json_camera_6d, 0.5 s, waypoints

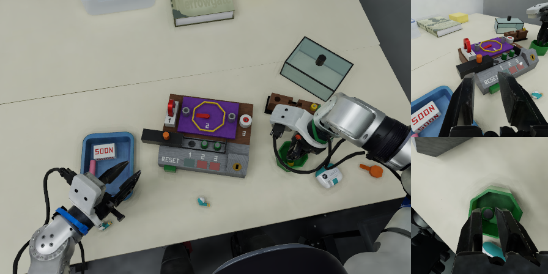R 187 36 668, -24 45 86, 46 -73 50, 14. L -140 62 573, 59 -63 50, 79 57 -21, 24. Camera 686, 0 -35 -94
{"right": {"position": [0.187, 0.036, 0.668], "rotation": [-0.856, -0.517, 0.030, 0.459, -0.731, 0.505], "gripper": 0.014}, "left": {"position": [-0.140, 0.062, 0.573], "rotation": [0.153, -0.520, -0.840, 0.794, 0.571, -0.209], "gripper": 0.024}}

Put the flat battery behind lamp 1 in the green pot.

{"right": {"position": [0.187, 0.036, 0.669], "rotation": [-0.857, -0.514, 0.033, 0.458, -0.732, 0.504], "gripper": 0.029}, "left": {"position": [-0.140, 0.062, 0.573], "rotation": [0.153, -0.519, -0.841, 0.794, 0.571, -0.207], "gripper": 0.024}}
